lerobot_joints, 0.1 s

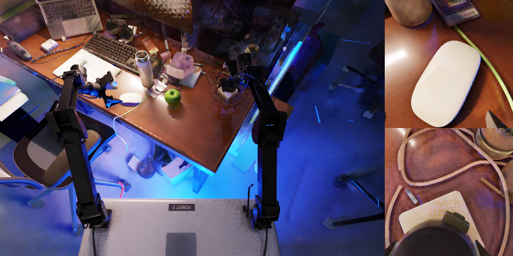R joints 5 138 132 -50 -7 -10, 596 -226 74, 51 17 -84, 30 -95 -1, 63. L joints 15 143 131 -63 46 73, 544 317 57, 32 -65 -69, -90 -44 -1, 85. Camera -111 -26 872, 50 -2 -87, 0 -100 2
{"right_j1.pos": 5.4, "right_j2.pos": 138.4, "right_j3.pos": 132.0, "right_j4.pos": -50.0, "right_j5.pos": -6.8, "right_j6.pos": -9.6, "right_grip.pos": 71, "left_j1.pos": 14.6, "left_j2.pos": 143.1, "left_j3.pos": 130.9, "left_j4.pos": -63.5, "left_j5.pos": 46.4, "left_j6.pos": 73.4, "left_grip.pos": 97}

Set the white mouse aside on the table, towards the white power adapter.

{"right_j1.pos": 5.5, "right_j2.pos": 138.0, "right_j3.pos": 131.5, "right_j4.pos": -49.7, "right_j5.pos": -6.2, "right_j6.pos": -9.6, "right_grip.pos": 54, "left_j1.pos": 14.5, "left_j2.pos": 143.4, "left_j3.pos": 131.1, "left_j4.pos": -65.0, "left_j5.pos": 47.7, "left_j6.pos": 73.7, "left_grip.pos": 98}
